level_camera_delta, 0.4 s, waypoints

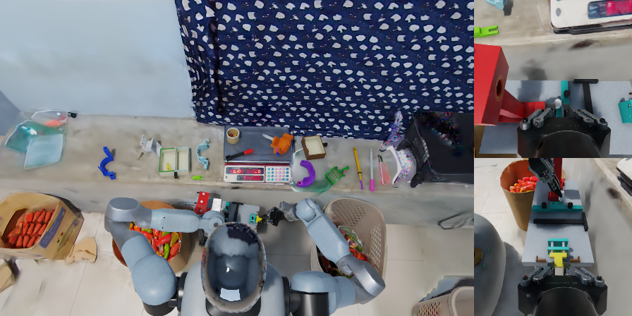R 120 1404 487, -64 76 10, 16 0 99, 15. L -78 1377 527, 7 86 50, 99 1 -16, 13. Camera 1334, 0 85 52, 100 0 0

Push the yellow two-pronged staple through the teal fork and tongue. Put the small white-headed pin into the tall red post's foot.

R510500498500501499485 L500491500500501500487
